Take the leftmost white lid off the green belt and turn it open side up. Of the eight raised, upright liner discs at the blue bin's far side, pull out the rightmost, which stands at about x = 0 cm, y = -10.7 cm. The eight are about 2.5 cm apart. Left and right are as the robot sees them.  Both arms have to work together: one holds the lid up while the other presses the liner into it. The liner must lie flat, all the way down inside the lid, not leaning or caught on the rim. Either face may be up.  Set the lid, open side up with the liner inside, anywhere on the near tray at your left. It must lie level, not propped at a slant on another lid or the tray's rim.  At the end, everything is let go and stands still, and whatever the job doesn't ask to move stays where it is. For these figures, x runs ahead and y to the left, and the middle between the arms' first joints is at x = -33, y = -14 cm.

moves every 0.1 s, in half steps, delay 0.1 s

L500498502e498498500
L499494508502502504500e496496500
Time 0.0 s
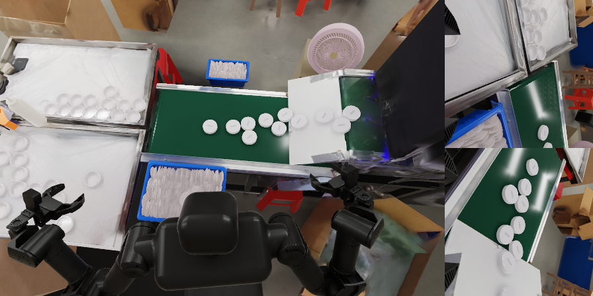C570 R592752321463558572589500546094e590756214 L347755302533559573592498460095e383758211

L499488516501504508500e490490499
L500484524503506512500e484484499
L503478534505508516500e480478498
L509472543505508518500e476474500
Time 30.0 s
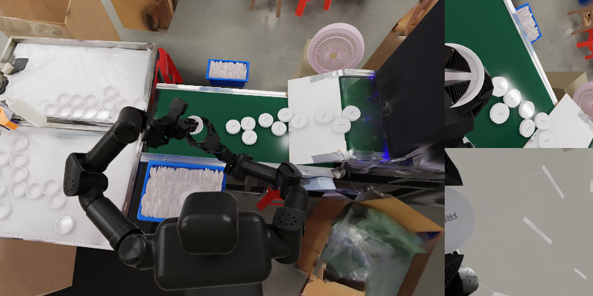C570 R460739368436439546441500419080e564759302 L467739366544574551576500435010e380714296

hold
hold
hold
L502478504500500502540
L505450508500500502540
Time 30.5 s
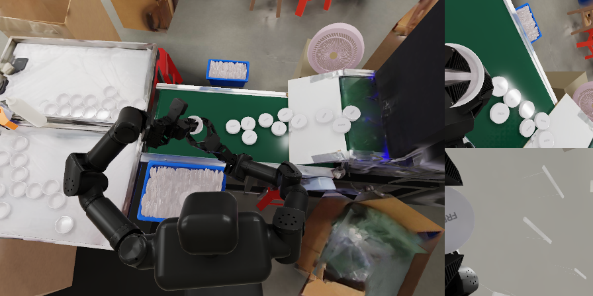C570 R460738367436438545442500418080e564759302 L467738366544574551576500435017e380713297

R502502504 L505460506500500500540
R505506508 L500486506502500500540
R503506508 L498506502500500500540e493488493
R503506508 L500506500500500500536e491486491
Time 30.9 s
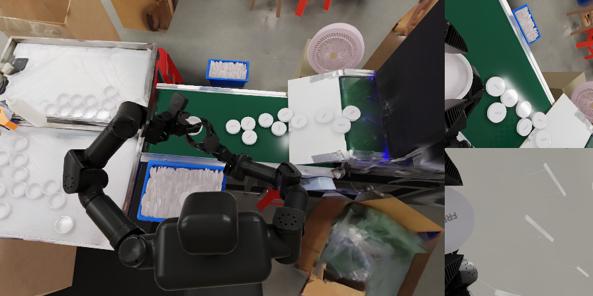C570 R459738366436438545442500418080e564759302 L468734367544574551576500435065e382710298

R503506508 L498506502502500502523
R503506508 L502508500500500500511
R503506508 L502510500
R504506506 L500510500
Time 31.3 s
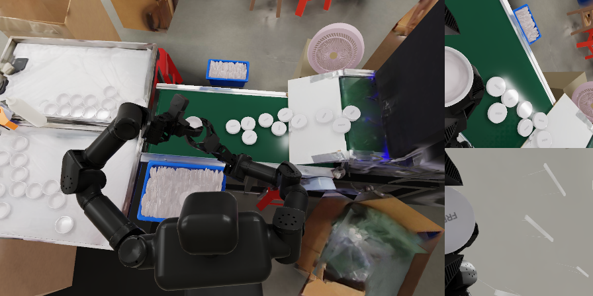C570 R459738367436438545442500418080e564759302 L468735367543574551576500435095e381709297

R502504504 L500508502
R502502504 L500506502
R502502502 L502506500e495492494
L502506500e493492493
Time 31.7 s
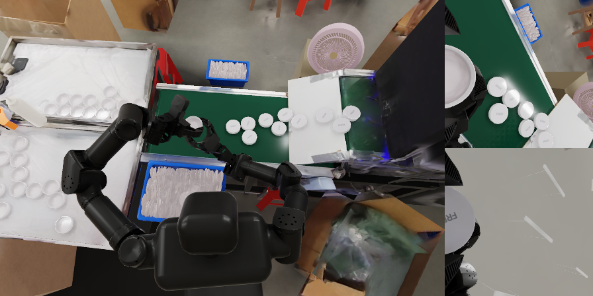C570 R460738367436438546442500419080e564759302 L468738367544574550576499435095e381710297

L498504502
L500504502
hold
L500504500
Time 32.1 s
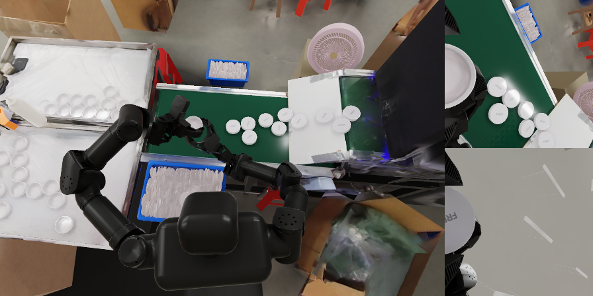C570 R460738367436438546442500419080e564759302 L468738367543574551576500435095e380709297

L500504500
L500506500
L500506500
L500506500
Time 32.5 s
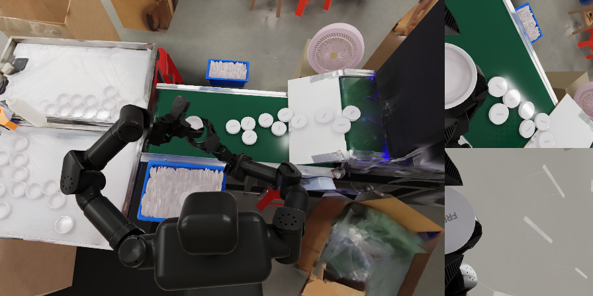C570 R460738367436438546442500419080e564759302 L468740367543574551576500435095e380710297

L500506500
L500506502
hold
hold
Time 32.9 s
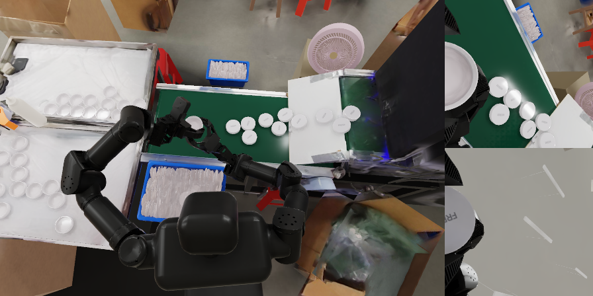C570 R460738367436438546442500419080e564759302 L468741368543574551576500435095e380711297

hold
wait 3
L500498500502500500465
L500498500500500500465
L500500500500500500469
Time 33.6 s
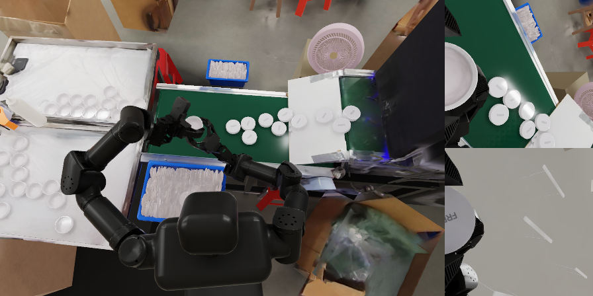C570 R460738367436438546442500419080e564759302 L468741368543574551576500435086e380711296

L500500500500500500482
L500500500500500500482
L500500500500500500482
R502502500500500500515
R502502498500500500515
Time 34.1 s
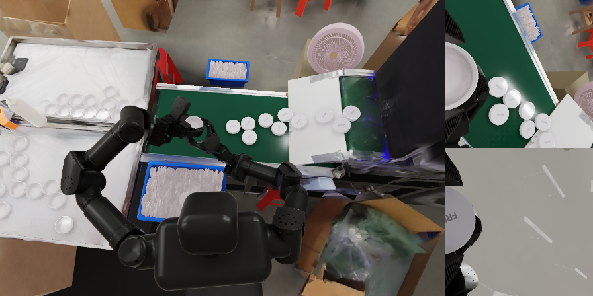C570 R460738367436438546442500419080e564759302 L468741368544574551576500435079e380711296

R504504498500500500513
R504504496500500500507
R502502498
hold
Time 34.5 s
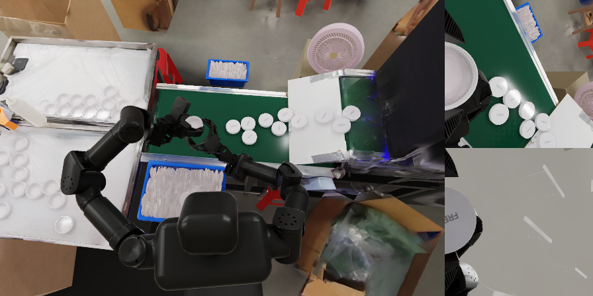C570 R460739367436438546442500419094e565759302 L468741368544574551576500435079e380710297

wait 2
L500458500
L500416500
L500430506
L498474506
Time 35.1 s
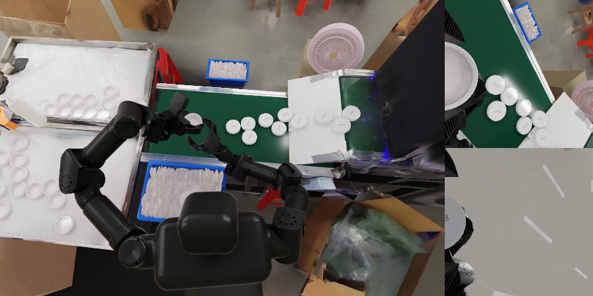C570 R460739367436438546442500419094e565759302 L468732367544574551576499435079e381706297

hold
hold
L491508507498496500490e496502498
L466532529494486496490e483510487
L425566556493474489490e465522467
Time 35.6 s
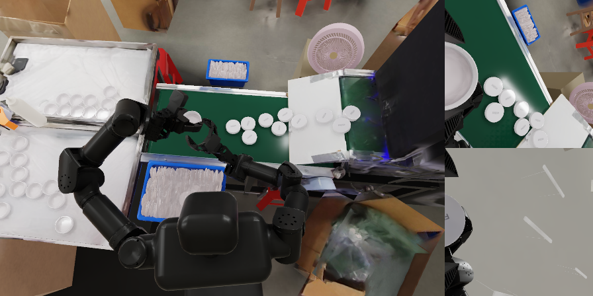C570 R460739367436438546442500419094e565759302 L466732370543574552579498438079e379706295

L380604574489462485490e450534450
L337634579489456485490e441540433
L296658570493452489490e438540419
L262672541496454494490e438536403
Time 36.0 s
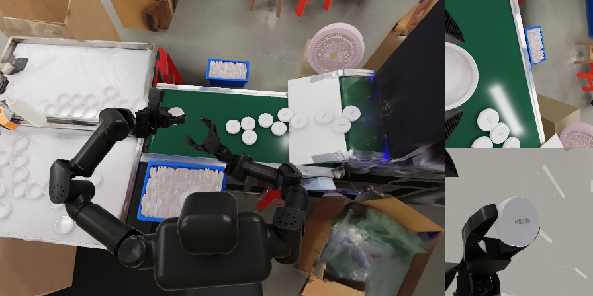C570 R460739367436438546442500419094e565759302 L441751385536572559591488460079e371710286

L243678503500460500490e443530391
L238672459502470506490e449522386
L254660416501480510490e459512384
L279642382499488514490e469502387
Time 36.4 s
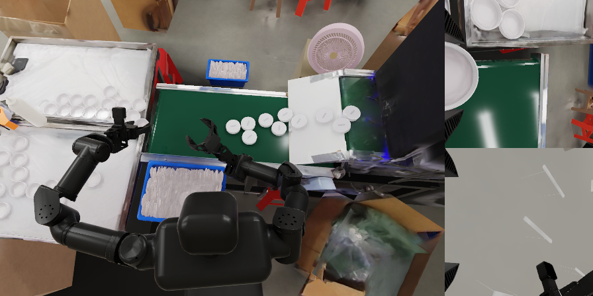C570 R460739367436438546442500419094e565759302 L390783385520570568598489482079e360716265

L319620363495498516490e480496400
L363594364493504513490e489490417
L407566388493504509490e493488437
L448542426494502505490e497492462
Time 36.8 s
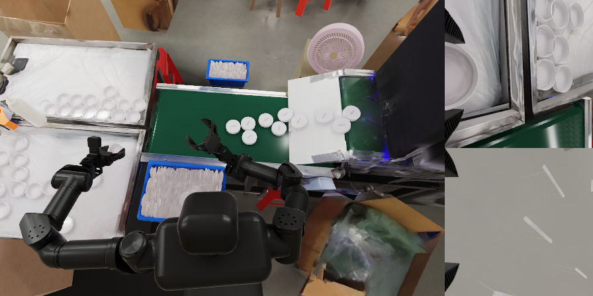C570 R460739367436438546442500419094e565759302 L357804360513573567598499483079e356715247

L481518468e499496486
L496504494
hold
hold
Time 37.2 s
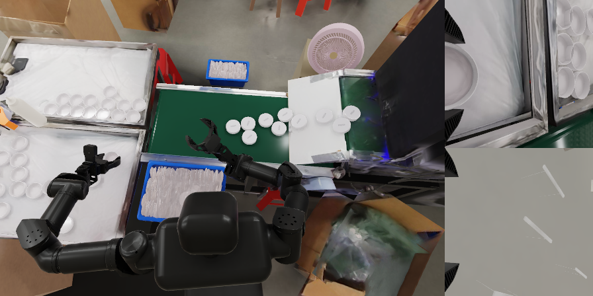C570 R460739367436438546442500419094e565759302 L352807354512574566598500482079e356714243

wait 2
L500508498
L500516498
L502520498
L500518498
L500516498
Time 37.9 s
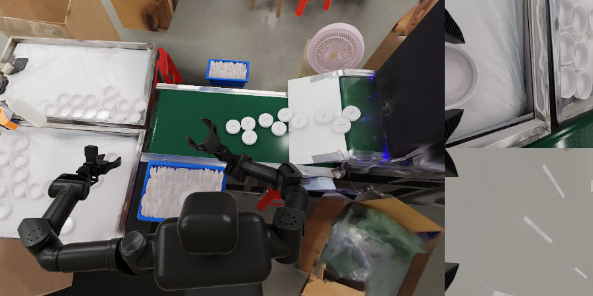C570 R460739367436438546442500419094e565759302 L352810354512574566598500482079e356715244

L500516498
L500512500
L500512500
L500510500
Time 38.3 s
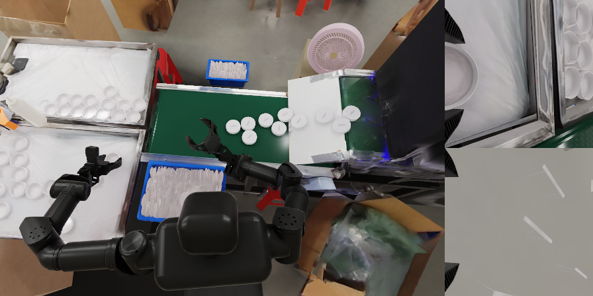C570 R460739367436438546442500419094e565759302 L352812354512574566598500482079e356716245

L500512498
L500510498
L500510498
L500508500
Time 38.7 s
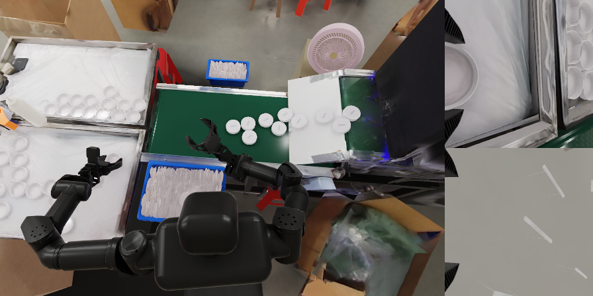C570 R460739367436438546442500419094e565759302 L352814354512574566598500482079e356716246

L500508500
L502510500
L500510498
L500510498
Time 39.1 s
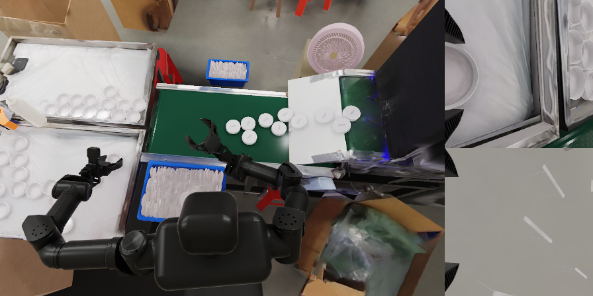C570 R460739367436438546442500419094e565759302 L352815354512574566598500482079e356717246

L500508498
L502508500
L500508500
L500508500
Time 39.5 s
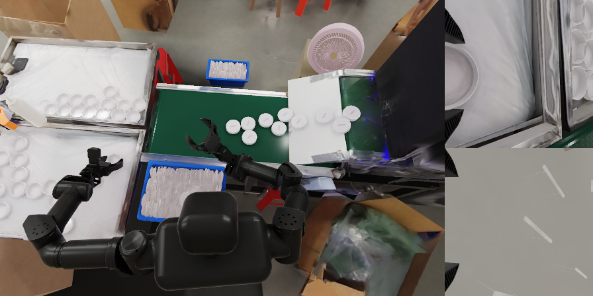C570 R460739367436438546442500419094e565759302 L352816354512574566598500482079e356717247

L500506498
L500504498
L500504498
L500504498
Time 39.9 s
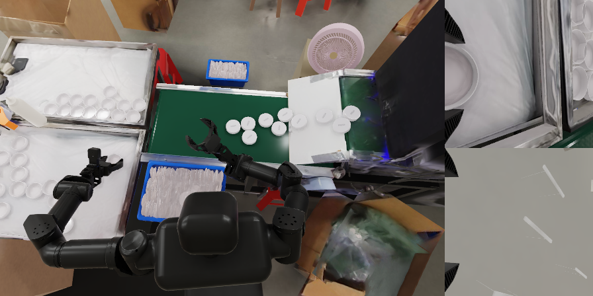C570 R460739367436438546442500419094e565759302 L352817354512574566598500482079e356718247

L500504498
L500504498
L500504498
L500504498
L500504498500500500516
L500504498500500500516
L500502498500500500514
L502500500500500500508
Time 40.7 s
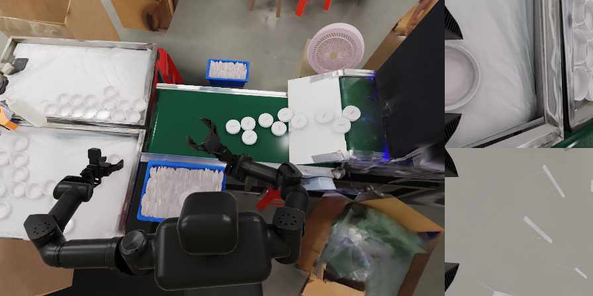C570 R460739367436438546442500419094e565759302 L352817354512574566598500482093e356718247

hold
hold
L502500500
hold
L500498502
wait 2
L500496502
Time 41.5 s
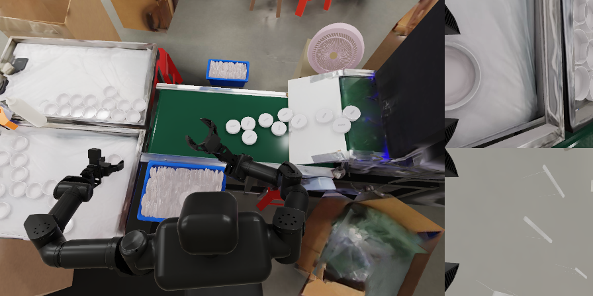C570 R460739367436438546442500419094e565759302 L352817353512574566598500482095e356718247

L500496502
L500496502
L500496502
L500496502
L500496502
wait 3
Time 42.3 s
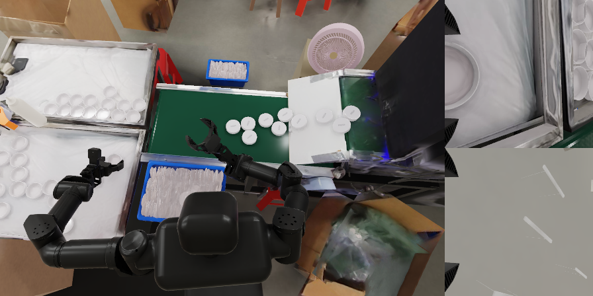C570 R460739367436438546442500419094e565759302 L352817354512574566598500482095e356717246

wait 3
L500500502
L500498500
L500496500
L497468490
L495440482
L494422479
L499424482
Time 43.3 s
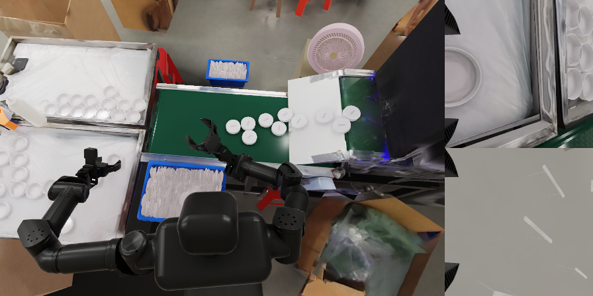C570 R460739367436438546442500419094e565759302 L351809351512575565598500482095e356714241

L498424480
L498424480
L499452490
L502484500
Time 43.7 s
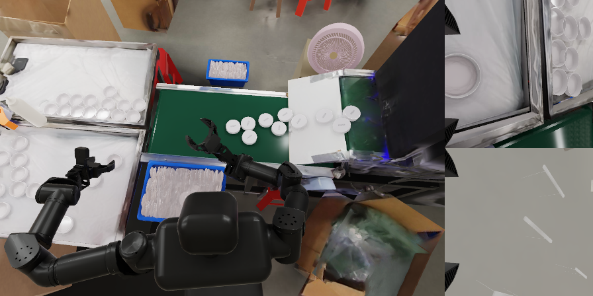C570 R460739367436438546442500419094e565759302 L350794346512574566598500482095e356708233

hold
hold
hold
hold
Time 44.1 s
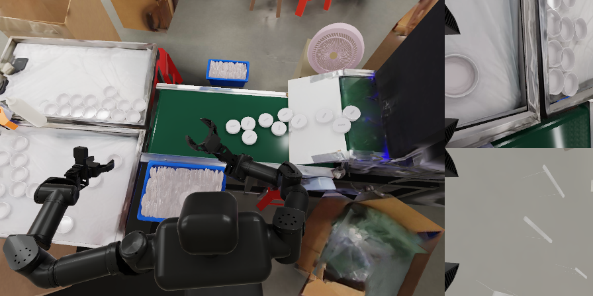C570 R460739367436438546442500419094e565759302 L350794346512574566598500482095e356708232

hold
hold
hold
hold
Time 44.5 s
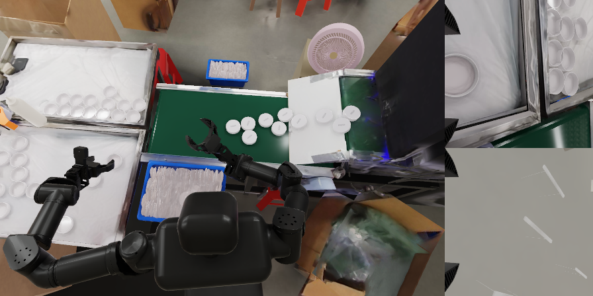C570 R460739367436438546442500419094e565759302 L350794346512574566598500482095e356708232

hold
hold
hold
hold
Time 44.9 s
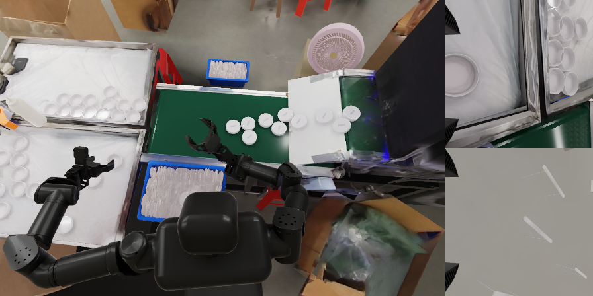C570 R460739367436438546442500419094e565759302 L351794346512574566598500482095e356708232

done
